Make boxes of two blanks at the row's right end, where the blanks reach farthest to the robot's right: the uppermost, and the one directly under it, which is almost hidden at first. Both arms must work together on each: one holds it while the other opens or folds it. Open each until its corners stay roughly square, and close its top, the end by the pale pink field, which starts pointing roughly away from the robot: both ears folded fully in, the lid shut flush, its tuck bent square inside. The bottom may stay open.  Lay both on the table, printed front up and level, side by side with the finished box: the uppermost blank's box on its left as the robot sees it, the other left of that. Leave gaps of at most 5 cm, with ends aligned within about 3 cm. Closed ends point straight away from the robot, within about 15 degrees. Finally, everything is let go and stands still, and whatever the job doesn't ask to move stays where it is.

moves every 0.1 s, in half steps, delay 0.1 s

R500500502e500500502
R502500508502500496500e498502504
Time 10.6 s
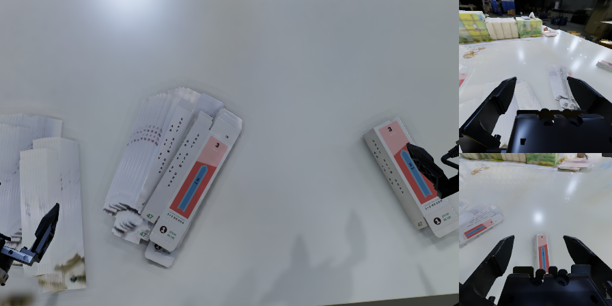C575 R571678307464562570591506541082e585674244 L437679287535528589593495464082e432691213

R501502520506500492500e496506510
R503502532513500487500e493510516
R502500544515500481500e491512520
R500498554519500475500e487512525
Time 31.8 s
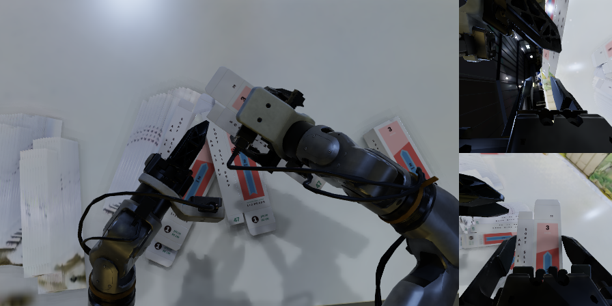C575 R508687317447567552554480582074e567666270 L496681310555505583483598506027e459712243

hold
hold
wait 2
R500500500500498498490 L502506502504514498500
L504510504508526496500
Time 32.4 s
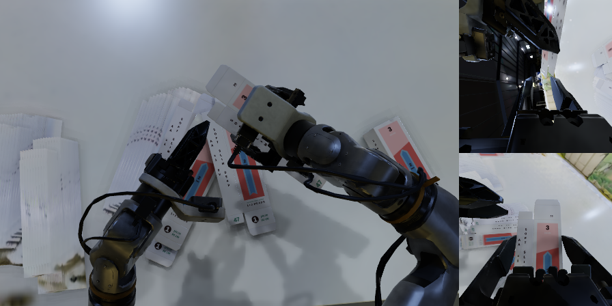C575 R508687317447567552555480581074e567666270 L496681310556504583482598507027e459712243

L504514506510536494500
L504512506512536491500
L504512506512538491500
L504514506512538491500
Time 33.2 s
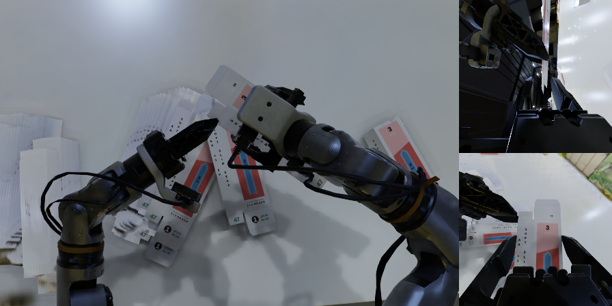C575 R508687317447567552554480582074e567665270 L500686313584490553496597525027e450705251

L525500517
L510498508500500498491
L498496504500498498491
L496492502502498498485
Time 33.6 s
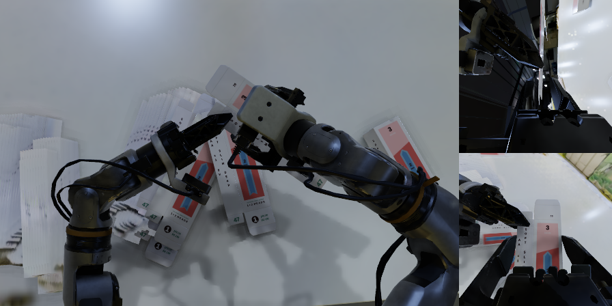C575 R508687317447567552554480582074e567665270 L504687315587491549496597525021e452703255

L496492502502498498487
L496492502502498498490
L496492502
L496494502
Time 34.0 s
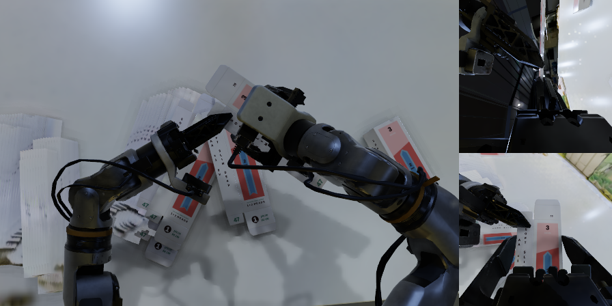C575 R508687317447567552554480582074e567665270 L504687315586490549496597525003e452703255

L496494502
L496494502
R506506496498502500514 L498496500
R512510493498502500509 L498496500
R521516489498504500507
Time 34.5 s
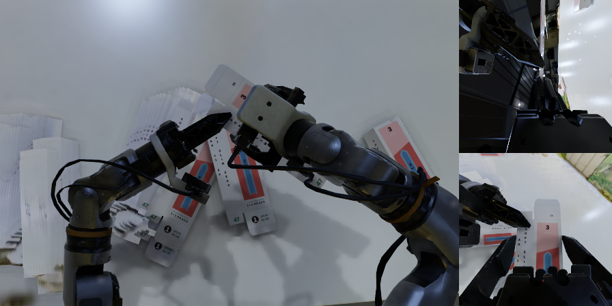C575 R509687317447567552555479581078e567665270 L504686315586490550497597525003e452703255

R517512487
R511508486498500502500
R509506488
R509506488
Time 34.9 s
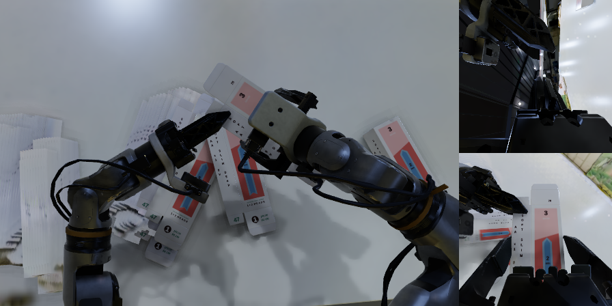C575 R513689316449568553556479580081e570667268 L503686316586489550497597526003e452703255

R509508488496500502500
R509508488
R506508490
R502504492498500502491
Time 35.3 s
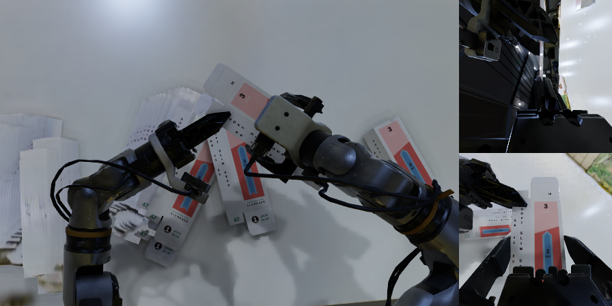C575 R515691315449568553557480580081e572667267 L503686315586489550497597526003e452703255

R498500494498500502491
R498500496500500502485
R502500500500502502489
R500498500500502502490
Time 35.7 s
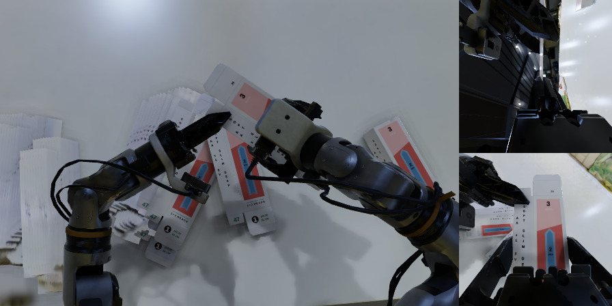C575 R515691314449568552556481580074e572667266 L503686315586489550497597526003e452703255

R500498500500500502491
hold
hold
hold
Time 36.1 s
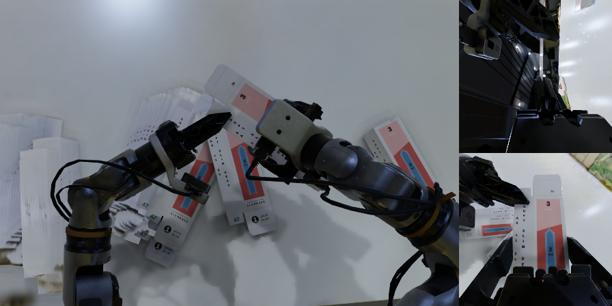C575 R515691314449568552556481580074e572668266 L504686315586489550497597526003e452703255

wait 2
L500500502500500500521
L500500502500500500521
L500500500500500500513
R502504500 L500498500
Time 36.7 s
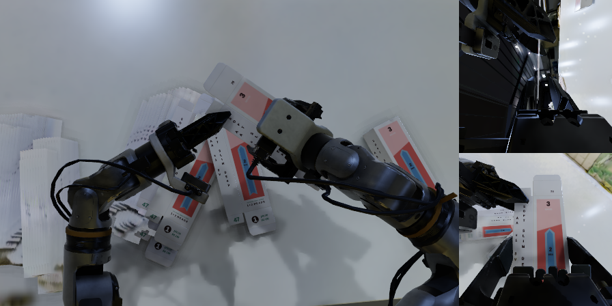C575 R514691314448567552556482580074e573668266 L503686315586490550497597525022e452703255

R502504500
hold
hold
L492496508500488496500
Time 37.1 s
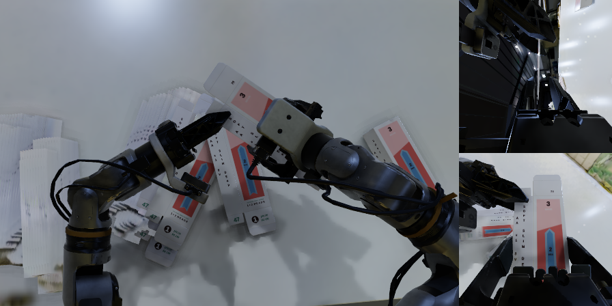C575 R514691314448567552556481580074e573668266 L503686315586490550497597525022e452704254

L483494515500474492500
L475492523500464490500
L473490525500460490500
L471488529500460490500
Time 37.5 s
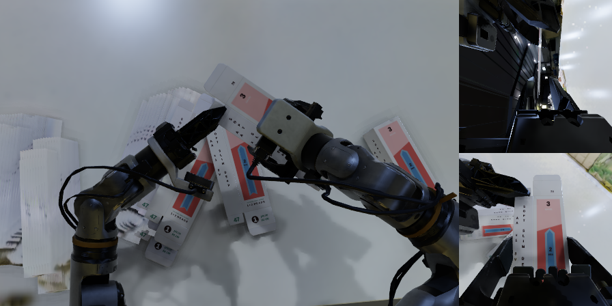C575 R515691314448568552556481580074e573668266 L501686318578486561498597525022e455707251

L473488529500460490500
L480488535500468494500
L490490538500476496500
L496494536500484498500
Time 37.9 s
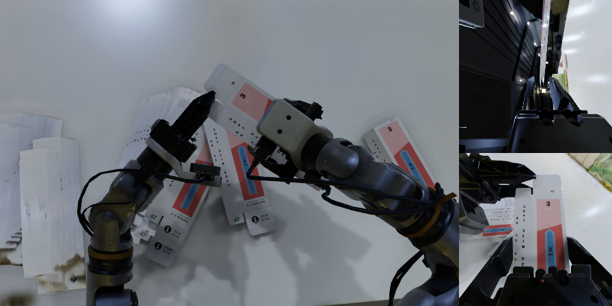C575 R515691314448568552556481580074e573668266 L498683322564482575499597525022e459710249

L501500522498490498478
L504504508498496500478
L506504500500500500491
L506502498
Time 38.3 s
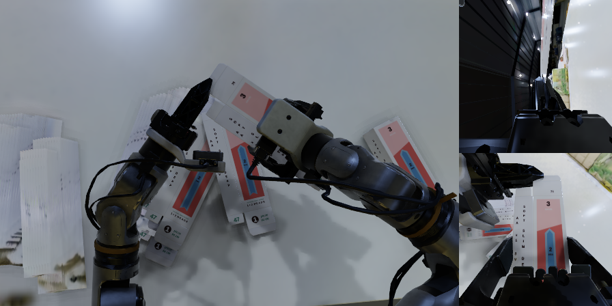C575 R515691314448568552556481580074e573668266 L497682327558481579498597525002e461709251

L506502498
L506500498
L504498498492500506500
L504496496486498509500
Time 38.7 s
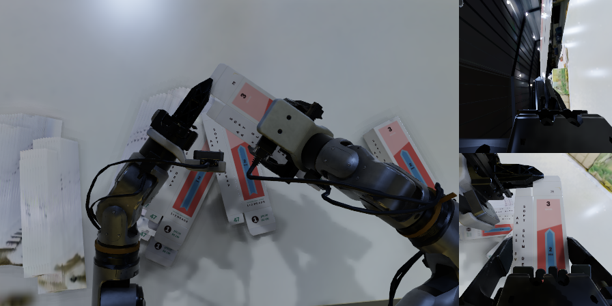C575 R515691314449568552556481580074e573668266 L497683327558482580497597524002e461709251

L504492496479498513500
L502494496479498515500
L502494496479498515500
L500496494479498513500
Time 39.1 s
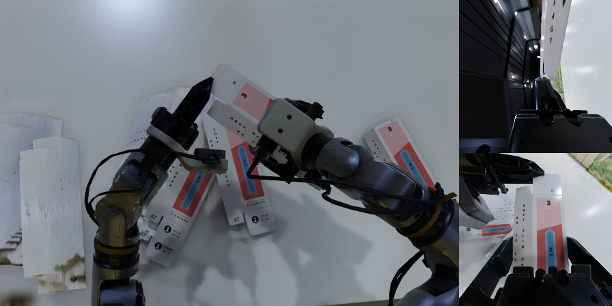C575 R515691314449568552557481580073e573668266 L497682327557495582489598514002e461708253

L500496494479498513500
R498500498500500500488 L500496494481498511499
L502496494481498511499
R500500498498500500488 L502496494483498511499
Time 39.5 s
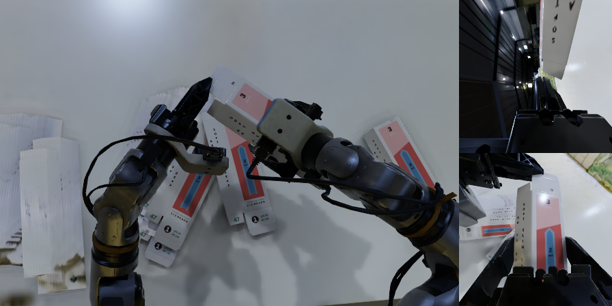C575 R515691314449568553557481580069e573668266 L497681326555510583481598501002e461706256

R500500498498500500486 L502492494483498511500
R500500498498500500488 L500492494486498509500
R498500496498500500487 L500492494486498509500
R496500496498498500492 L498496496486498509500
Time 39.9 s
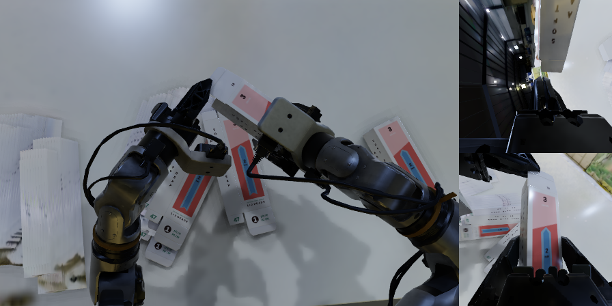C575 R515691315450568554558480579057e572668266 L497680325552521583475596491002e461704259

R496498498500498502491 L498498496486498509500
R496498498500498502493 L496500498484498509499
R496498500502500500489 L496504496483496511499
R500498502502500498489 L494508496483496511500
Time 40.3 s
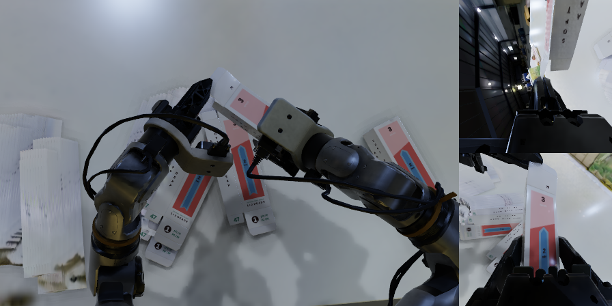C575 R515691314449568552557482580051e572668266 L497678325550528582471594485002e461701262

R502500502502500498489 L494512498486496507499
R504498504 L494512500490498506499
R504498504 L496512500494498504499
R502498504 L496512502494498504499
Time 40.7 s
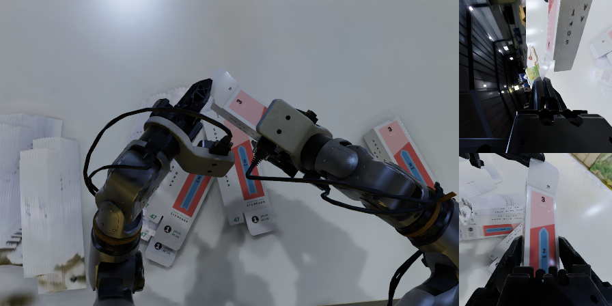C575 R514691314448569551556482581051e572668266 L497677324549533581468593481002e461700263

R502500504 L496512502494498504499
L496510502
L496508500
L498504500
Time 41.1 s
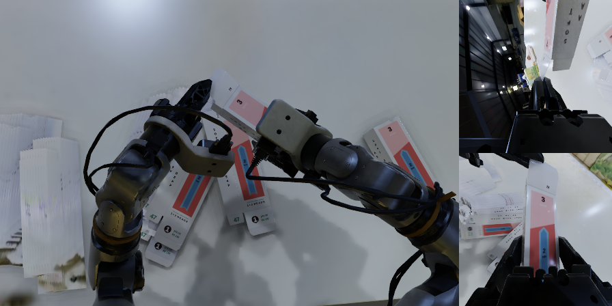C575 R515692314449569551556482581051e572668266 L497678324548535580468592479003e461699263

hold
hold
hold
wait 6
L500500500502502500520
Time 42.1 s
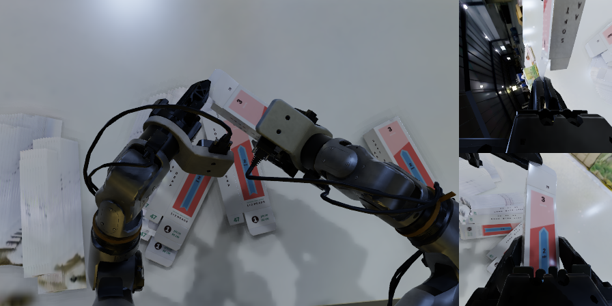C575 R515691314449569551556482581051e572668266 L496679324547536580467592478003e461699263

L500500500502502500520
L502496500502502498514
R502508494 L500494502
R502508494 L500494502
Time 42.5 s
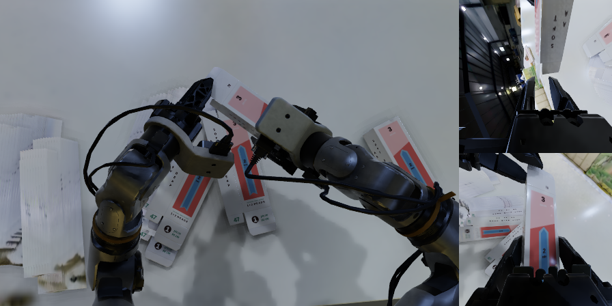C575 R514690315449567553557480580051e572667266 L496680324547538580465591478021e461700263

R502506494 L498494502
R502504496 L498496500
L496496496510502492500
L492498492517504487500
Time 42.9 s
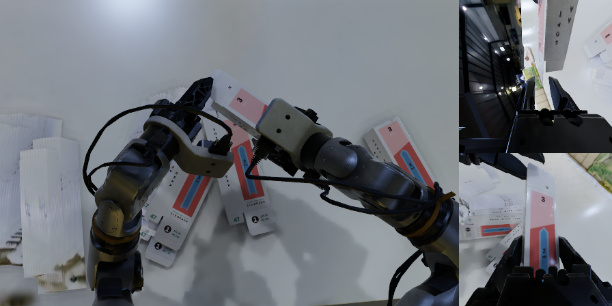C575 R515691314449568553556480580051e572668266 L496680324548536580467592478022e461700263

L493500488519506487500
L496496492512504493500
L500494496506502496500
hold
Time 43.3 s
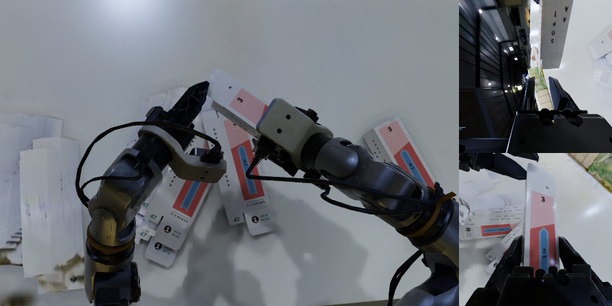C575 R515691314449568552557481580051e572667266 L495680323552527581472595486022e460703259

hold
hold
L500500500494496494500
L500498502489492487500
L498498502488492489479
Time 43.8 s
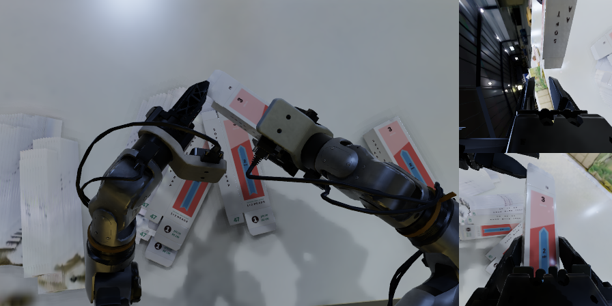C575 R515691314449568552557481580051e572667266 L495679323552526581475596485022e460703259

L498498502494496496479
L498500502500498500491
hold
hold
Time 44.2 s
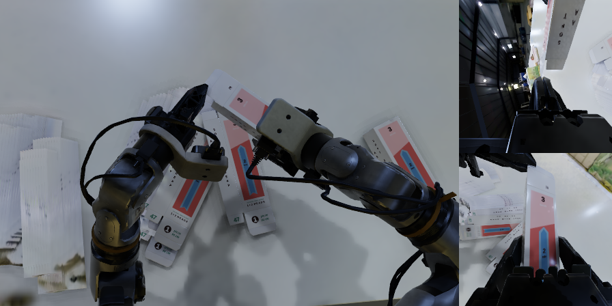C575 R515691314449568552557481580051e572667266 L496679323551527581479596481002e461703260

hold
R496498502 L496498502493496488500
R492496502 L494496502483492475500
R490496504 L490494504477488467500
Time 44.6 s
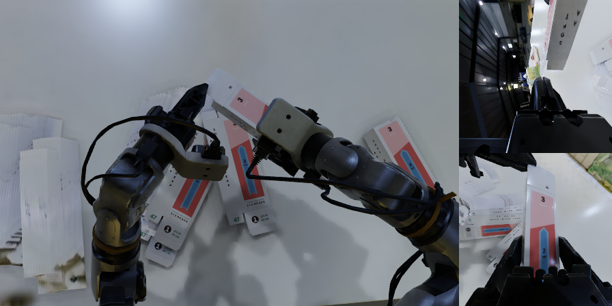C575 R515691314449568553557481580051e572667266 L495679323551527582483596480001e462703260

R490496502 L490492504478488465500
R490496502 L490492502478488465500
R490496502 L492494502478490463500
R490496502 L492492502478490463500
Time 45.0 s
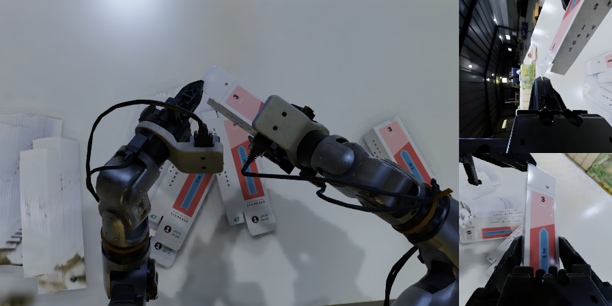C575 R513690315449568553557481580051e571667267 L494677324551527582505594467002e466703261

R490498504 L494492502478490465500e506494508
R490498502 L494492502478490465500e504492508
R490500502 L496494502478490465500
R492500502 L498494500478490463500
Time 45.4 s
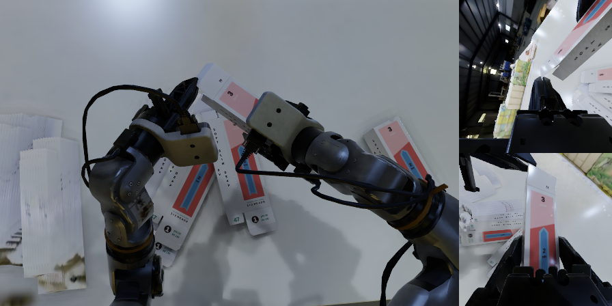C575 R511688316448567553557481580051e569667269 L493676324551526582524587457002e468703262

R490500502 L498492500478490465500
R490498502 L498492500478490465500e503488512
R490498502 L498492500478490465500e497486512
R492498502 L500492500478490465500
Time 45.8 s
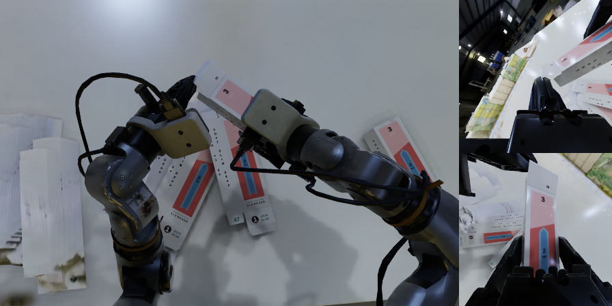C575 R510687316448567553557481580051e568666270 L492674325552526582548570447002e472701264

R494500502 L502492500478492465500
R496504500 L504494498487496477500
R496508498 L506496498494500492500
R500510498 L510496496e492498502
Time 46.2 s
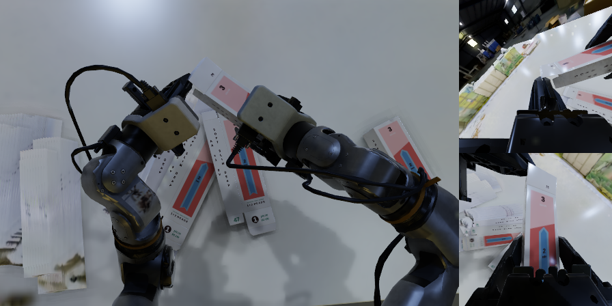C575 R508686317448567553557481580051e567666271 L490673325551526582563554444002e472699265

R500508498 L510496496e490498502
R500508498 L510496496502504502514
R502508498 L510496496502504500511
R500506498 L510498496502504502506
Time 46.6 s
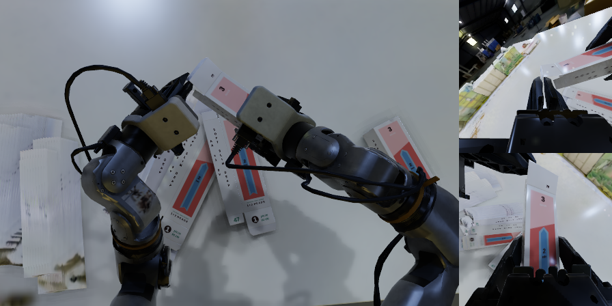C575 R509687316449568552557481580051e567666271 L490673325551526582563553444008e471699265

R498496502 L508500498
R498496502 L502498490
R498496502 L497498482
R498496502 L487496469e458500496
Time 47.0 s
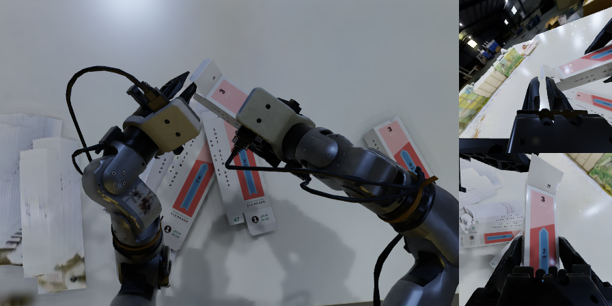C575 R509688316449569552556481580051e566666271 L491672324552526582562554444011e471699265

R498498500 L480496463e446498494
R506506496506490500490 L478500465490508494500
R514514493510478500490 L485508469481518487500
R524520495514470501490 L483514473477522485500
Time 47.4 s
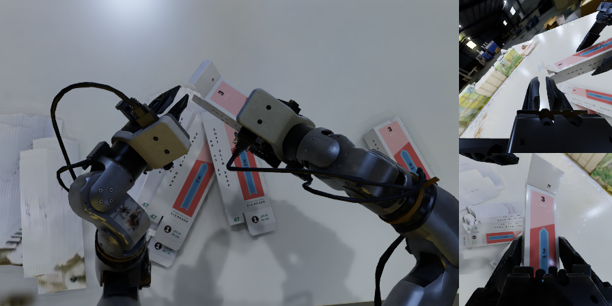C575 R509688315447568550554482582051e568666270 L488671318554527580560553441011e463699265

R522518495516468501490 L485516471477522485500e452490492
R518516493516466501490 L497516468477522485510e454494488
R518516491516466499490 L506520464475524483510
R520518491518466499490 L518520465477524481522
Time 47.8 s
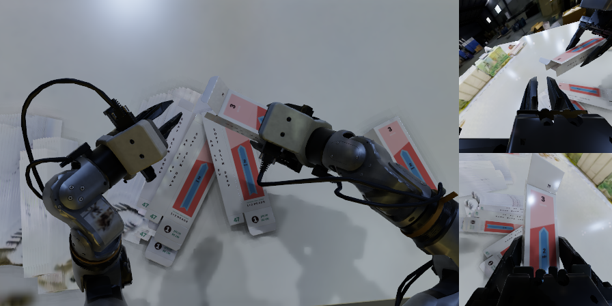C575 R513692314438564545541478588051e575667264 L486673314564532569556542429015e457697264

R522518493516466499490 L518522465479524481517
R522518493516466501490 L523524467481524483526
R524518493516468501490 L529524467481524483517
R526520491516468499490 L535526472481524483526
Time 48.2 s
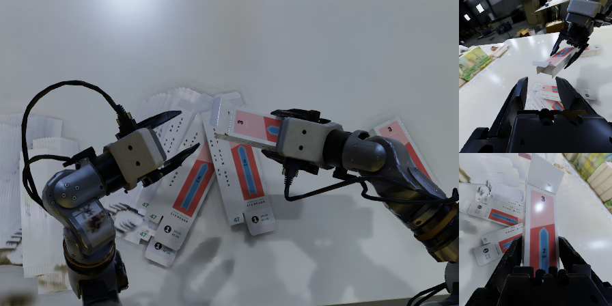C575 R516696312428560535521470593051e578669259 L491677307579532553546526415048e455699261

R526518491516468499490 L537526474481524481518
R518512495512478499490 L523520483487516487509e493510486
R516512495510480500490 L521518487490514490507e489508485
R514514493508482500490 L523518489490514490507
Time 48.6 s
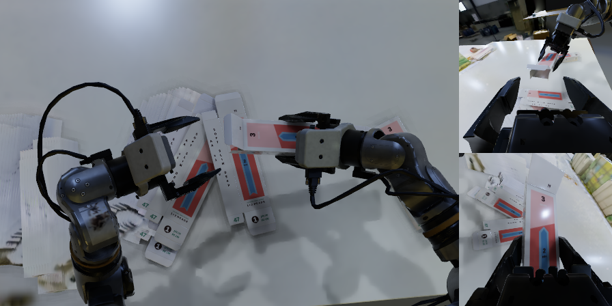C575 R520698311423557528506462593051e579672257 L496681303587529540537514408071e457702260

R516516493508482498490 L531518487491516488500
R512510495504488498490 L516512493492510492500
R510508494504490498490 L510512494494508496500e486500491
R510510494502490500490 L510512496494508496500e482500491
